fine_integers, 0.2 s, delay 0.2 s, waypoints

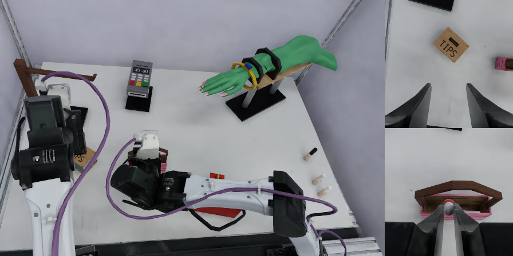R 286 161 133, 95 4 -32, 5 -100 4, 13. L 271 353 242, 75 10 -65, 14 -99 1, 46. Camera -118 200 859, 56 -21 -80, -11 -98 18
28626,16076,13324,25522,1056,18259,1314,27128,35311,24211,-28002,-2064,-12910,4620

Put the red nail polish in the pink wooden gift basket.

29021,16477,13229,26004,897,18210,0,27125,35312,24204,-27967,-2079,-12938,4591
